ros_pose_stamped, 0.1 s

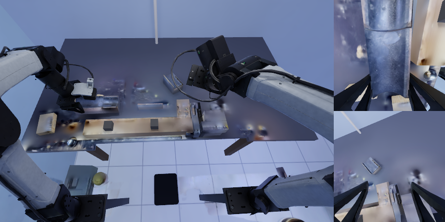R 389 -154 177, 63 -4 -77, -26 -95 -16, 91. L 374 333 64, -2 -18 -98, -100 -4 3, 63. Camera 26 12 612, 48 -4 -87, -5 -100 2
right_pose: {position: {x: 0.3891, y: -0.1544, z: 0.1771}, orientation: {x: -0.929, y: 0.153, z: -0.335, w: 0.033}}
right_gripper: {position: 0.0913}
left_pose: {position: {x: 0.3739, y: 0.3326, z: 0.0637}, orientation: {x: 0.719, y: -0.689, z: 0.053, w: 0.071}}
left_gripper: {position: 0.0628}

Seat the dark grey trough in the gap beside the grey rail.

right_pose: {position: {x: 0.3892, y: -0.1544, z: 0.1769}, orientation: {x: -0.929, y: 0.153, z: -0.335, w: 0.033}}
right_gripper: {position: 0.0916}
left_pose: {position: {x: 0.3662, y: 0.3305, z: 0.0686}, orientation: {x: 0.698, y: -0.707, z: 0.083, w: 0.085}}
left_gripper: {position: 0.0229}
